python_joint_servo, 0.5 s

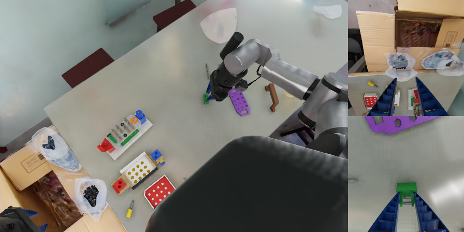R joints -19 -59 18 -77 -71 67 39, 370 -376 38, 16 21 -97, -79 61 0, 25. L joints -47 88 -51 -117 82 65 -48, 350 311 190, 15 -5 -99, 99 9 14, 35. Camera 142 -1 886, 28 -23 -93, -64 -76 0
right.servo_j([-0.336, -1.024, 0.321, -1.345, -1.243, 1.169, 0.679])
right.gripper.move(0.025)
left.servo_j([-0.812, 1.542, -0.888, -2.034, 1.432, 1.143, -0.835])
left.gripper.move(0.035)

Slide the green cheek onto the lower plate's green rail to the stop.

right.servo_j([-0.328, -1.060, 0.303, -1.405, -1.258, 1.200, 0.716])
right.gripper.move(0.013)
left.gripper.move(0.034)
